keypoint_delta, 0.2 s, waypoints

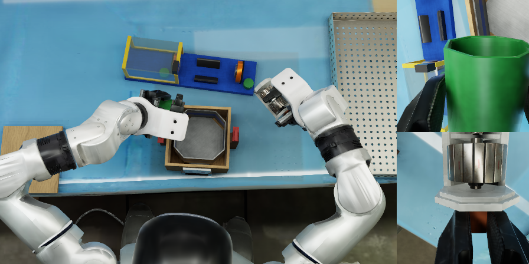R 193 841 236, -14 98 14, 79 2 61, 12. L -64 795 234, 39 86 34, -22 44 -87, 52. Camera 955, 0 97 24, 100 0 0

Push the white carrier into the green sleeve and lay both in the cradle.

R487477496507501504485500493 L505507490508487538500484512
